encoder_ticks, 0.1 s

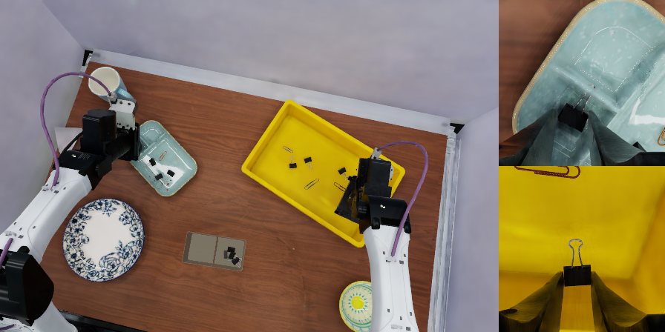R joints 5 127 111 -59 6 17, 459 -276 65, 25 -9 -97, -23 -97 3, 19. L joints 1 124 91 -22 0 0, 519 321 29, 57 2 -82, 3 -100 0, 23. Camera 347 -47 882, 20 5 -98, 21 -98 0
2102,3494,3306,1380,2117,2241,19,2063,3456,3083,1801,2047,2047,23

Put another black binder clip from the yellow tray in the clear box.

2156,3448,3425,1206,2121,2285,0,2063,3456,3084,1800,2047,2047,0
